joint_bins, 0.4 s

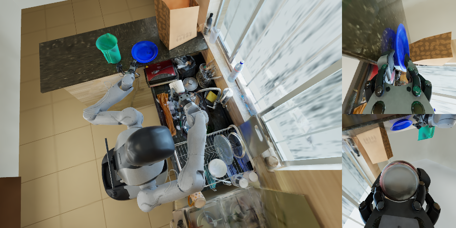R joints 47 -95 -17 -71 -127 28 -17, 319 314 456, -17 96 -23, -97 -12 19, 78. L joints -22 72 13 -131 -71 22 34, 100 742 257, 38 90 -22, 33 10 94, 24. Camera 148 -138 1361, 9 32 -94, 96 -28 0

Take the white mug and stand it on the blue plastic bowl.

128 128 128 128 128 128 128 80 147 137 82 123 105 151 81 51
